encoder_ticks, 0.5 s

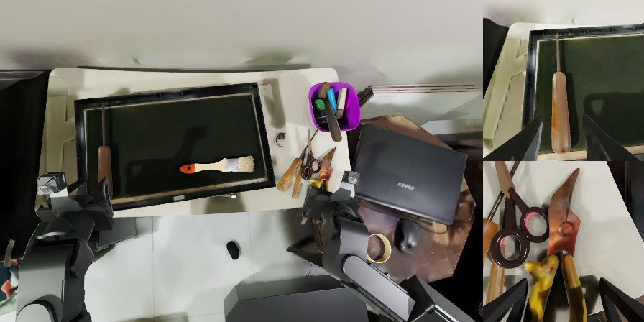R joints -48 -12 53 -51 -34 -67 54, 582 22 124, 53 -15 -83, -34 -94 -5, 71. L joints 53 -48 -31 43 53 -18 -40, 636 538 246, 77 -1 -63, -2 -100 0, 41. Camera 562 302 768, 18 -11 -98, -9 -99 10
1502,1909,2655,1465,1657,1284,2658,71,2649,1507,1692,2532,2647,1840,1596,41

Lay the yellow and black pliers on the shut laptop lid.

1498,1911,2680,1463,1637,1282,2654,49,2637,1495,1703,2553,2658,1849,1591,41
